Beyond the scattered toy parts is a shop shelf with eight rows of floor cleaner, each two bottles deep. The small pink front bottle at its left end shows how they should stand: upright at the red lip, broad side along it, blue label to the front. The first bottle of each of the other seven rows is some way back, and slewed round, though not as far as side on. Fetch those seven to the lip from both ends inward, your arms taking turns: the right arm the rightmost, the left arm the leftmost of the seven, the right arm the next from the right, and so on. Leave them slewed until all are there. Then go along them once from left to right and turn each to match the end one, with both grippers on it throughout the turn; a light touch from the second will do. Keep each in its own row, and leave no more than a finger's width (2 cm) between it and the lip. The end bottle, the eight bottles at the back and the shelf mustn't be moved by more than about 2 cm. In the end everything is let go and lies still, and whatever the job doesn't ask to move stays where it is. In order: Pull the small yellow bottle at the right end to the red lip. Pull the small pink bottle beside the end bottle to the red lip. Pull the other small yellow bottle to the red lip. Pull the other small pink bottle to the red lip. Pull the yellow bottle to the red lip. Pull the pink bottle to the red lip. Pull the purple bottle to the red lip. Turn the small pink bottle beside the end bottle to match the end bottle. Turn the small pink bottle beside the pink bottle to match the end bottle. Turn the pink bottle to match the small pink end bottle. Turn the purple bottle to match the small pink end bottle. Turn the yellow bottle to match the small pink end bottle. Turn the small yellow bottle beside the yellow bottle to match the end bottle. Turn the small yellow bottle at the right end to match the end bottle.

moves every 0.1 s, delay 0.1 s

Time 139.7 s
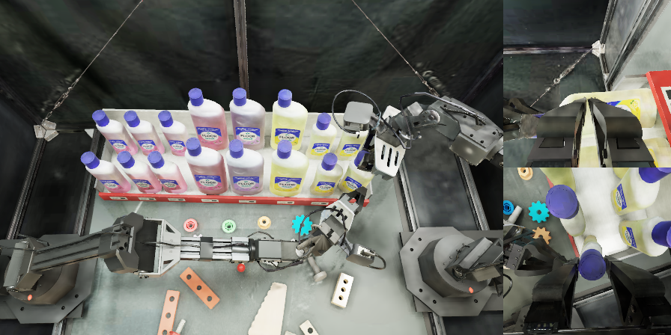C564 R556677343469594512533499595030 L562689330576514564511401509000

L500500527
L499500519
L498499515
R499499499500496501490 L497499514
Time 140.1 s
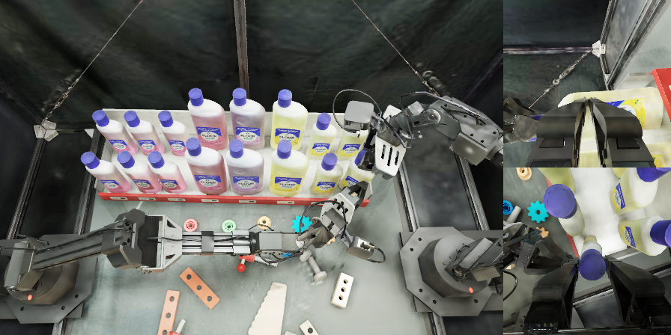C564 R556677343469594512533499594030 L563689334577514562511401509000

R499500498500492500490 L498498513
R498499497500487501490 L499499513
R497500496500483500490 L499499513
R497500495499481500490 L499499512
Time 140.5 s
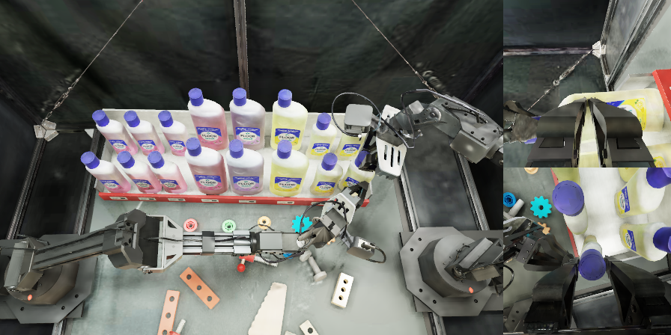C564 R556677342467594509521498598030 L564689334577514562511401508000

R497499495499481500490 L499499513
R497499495499481500490 L499499512
R497500494499481500490 L499499512
R497499495499481501490 L499499512
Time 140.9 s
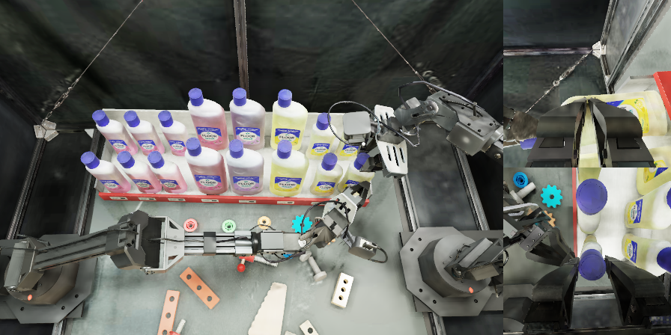C564 R556677341467594501497498600030 L564689334577514562511401508000

R498500495498481500490 L500499511
R498499497499488500490 L499499511
R499499497499495500490 L498499511
R499500498 L497498506
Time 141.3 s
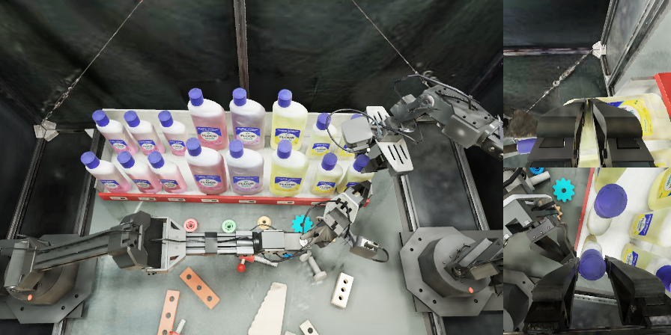C564 R555677340467594494478498598030 L565689334577514562511401508000

R499499498 L497498500
R499499498 L497499497
R499500498 L497499493
L497498491
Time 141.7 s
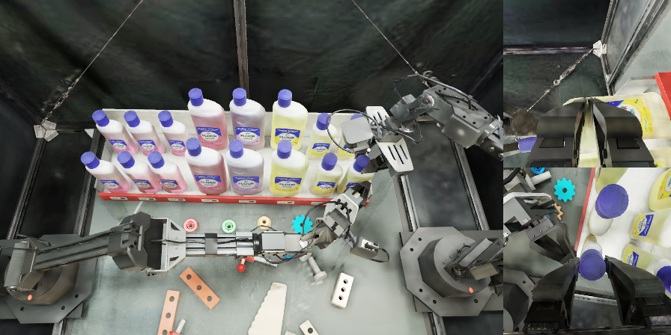C564 R555677339467594494477499597030 L564689334576513563511401508000

L498498492
L499497488
L499496487
L500495487
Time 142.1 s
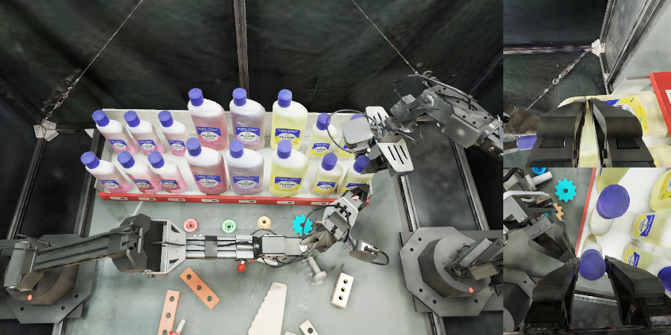C564 R555677339467594493477499597030 L564690332575514564511401508000

L500494491
L499494495
L499494497
L499493497
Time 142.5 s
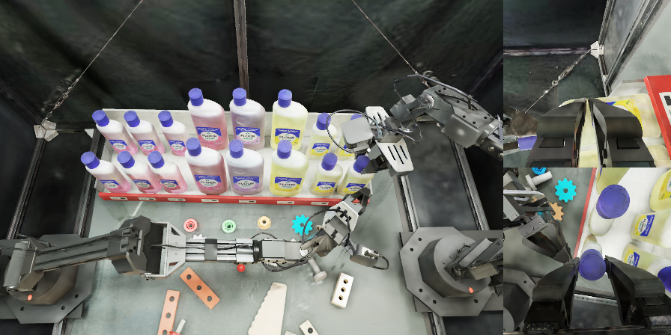C564 R555677339467594493477499597030 L564691331576514564511401508000

L500491497
L500492498
L500491498
L500493499
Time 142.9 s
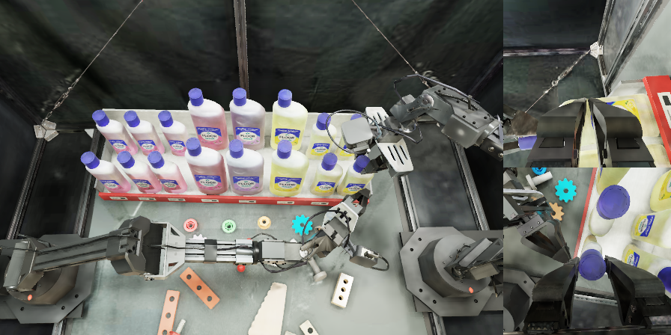C564 R555677339467594493477499597030 L564690330576514564511401509000

L500497500
hold
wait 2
R501500501500500500524 L500500500500500500540
R500500500500500500524 L500501500500500500540
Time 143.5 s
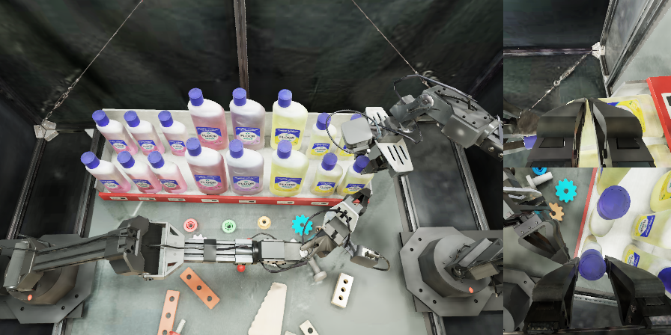C564 R555677339467594493477499597031 L564689330576514564511401509005

R500500500500500500521 L500500500500500500540
L500500501500500500524
L500500500500500500511
hold
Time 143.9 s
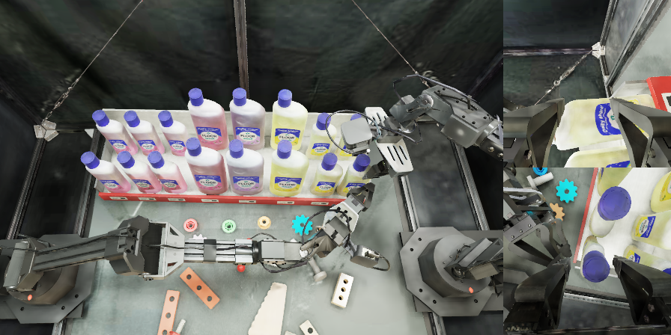C564 R555677339467594493477499597052 L564689330576514564511401509051

hold
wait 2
R503492501 L492496489
R504483502 L484493476
R504483502 L485492475
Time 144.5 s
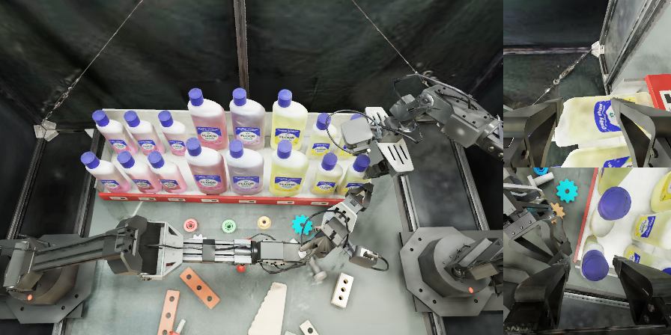C564 R555676339467594492476500597052 L562689329575514564511401509053

R504477502 L489494477
R505473503 L491498483
R506471503 L492499490
R504481503 L495500494
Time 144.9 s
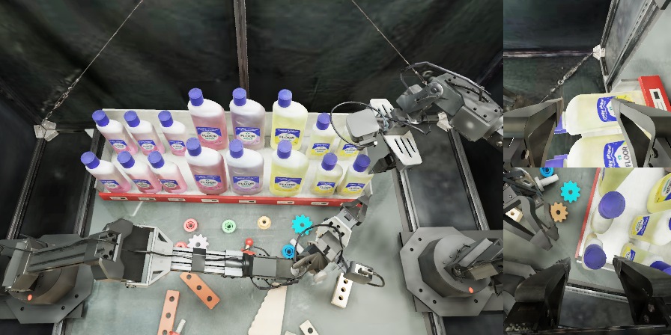C564 R556669339468594492475500597052 L558686321576514564510401509053

R504484503 L496500494
R504484503 L496500494
R504484503 L495500495
R504486502 L496501493
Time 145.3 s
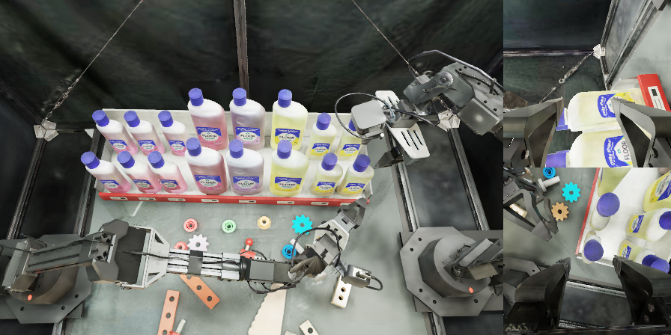C564 R557664339468594492475500597052 L557686319576514564510401509053

R504487502 L497502495
R503488502 L497501495
R503488502 L497500495
R503489502 L497501495
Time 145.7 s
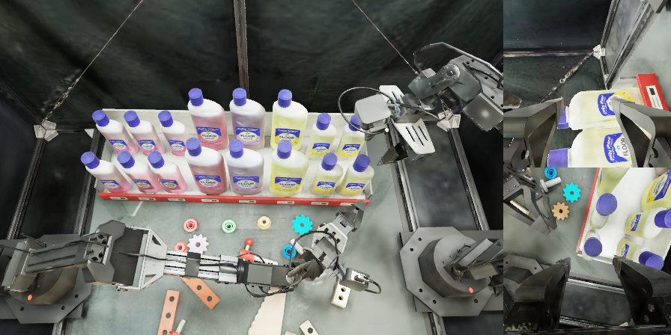C564 R557660339468594492475500597052 L556685317576514564510401509053

R503491502 L498502496
R503494502 L499502498
R502496502 L500502499
R501496502 L500502498
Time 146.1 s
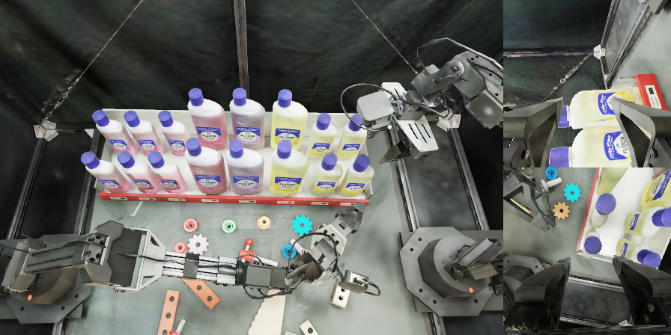C564 R558659339468594492475500597052 L555685317576514564510401509053

R501496502
R501497501
R501498502 L500503499
hold
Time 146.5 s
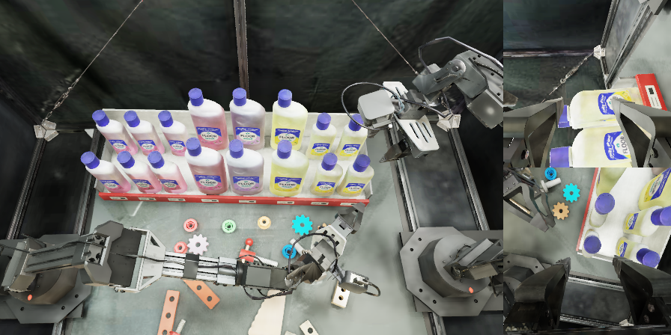C564 R558658339467594492476500597052 L555685316576514564510401509053

hold
hold
hold
hold
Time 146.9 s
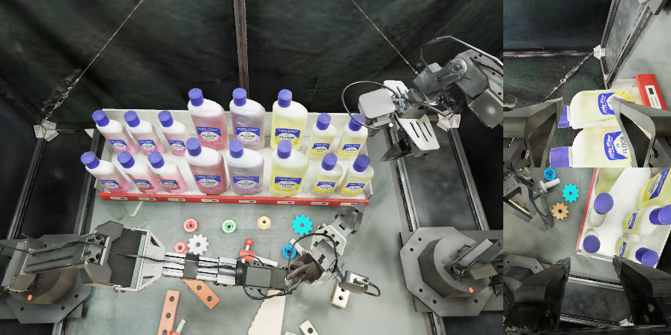C564 R558658340467594493476499597052 L555685316576514564510401509053

hold
hold
hold
hold
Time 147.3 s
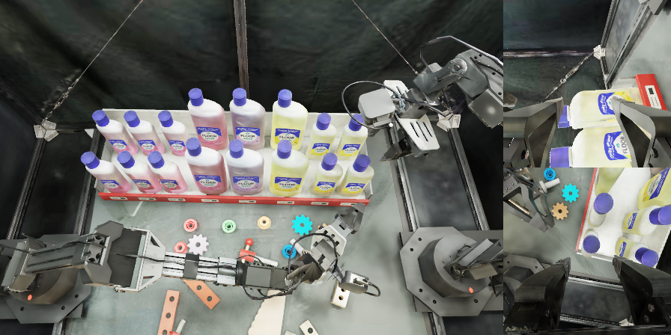C564 R558658340467594493476499597052 L555685316576514564510401509053

hold
hold
hold
L500503500
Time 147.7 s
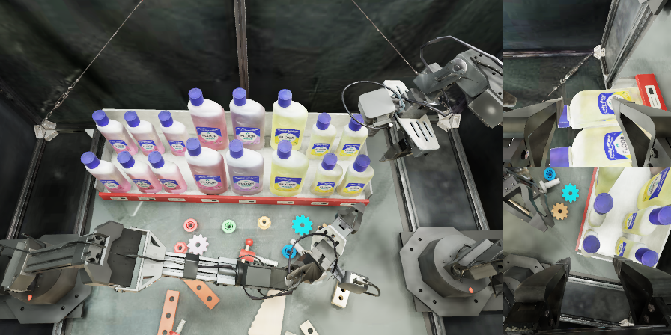C564 R558658340467594493476499597052 L555685316576514564510401509053

done
